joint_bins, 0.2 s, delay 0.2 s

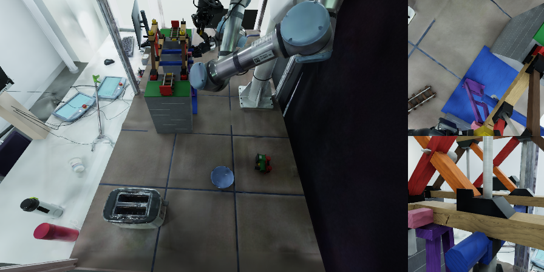R joints 25 -50 112 -225 -57 208, 549 -71 309, 83 53 -18, 54 -84 -1, 20. L joints -52 -164 -117 -33 -118 -183, 447 80 549, 19 -7 -98, 78 61 11, 24. Camera 384 1118 1019, 2 -57 -82, -100 -5 1

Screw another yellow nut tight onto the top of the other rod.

128 128 128 128 128 128 0 124 111 162 121 121 145 1
